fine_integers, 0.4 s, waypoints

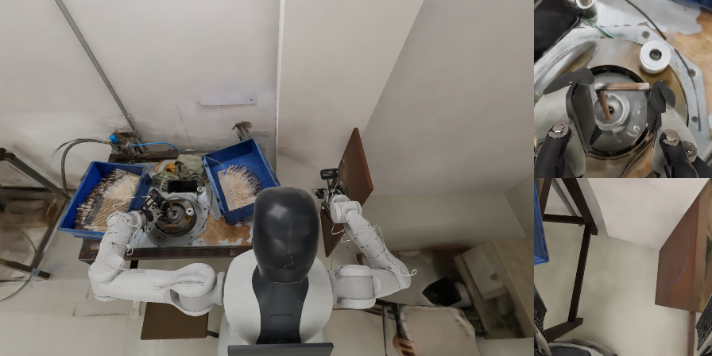R 459 -249 290, 79 10 -60, 12 -99 0, 120. L 427 481 163, 57 -60 -57, -72 -69 0, 37. Camera -163 40 1395, 52 -2 -85, -3 -100 1
45855,-24945,29029,-27584,-1743,-13791,12020,42718,48108,16307,22940,-9807,12074,3683

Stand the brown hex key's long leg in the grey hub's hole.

45855,-24945,29029,-27584,-1743,-13791,12020,43136,47872,15805,22938,-9809,12088,3126
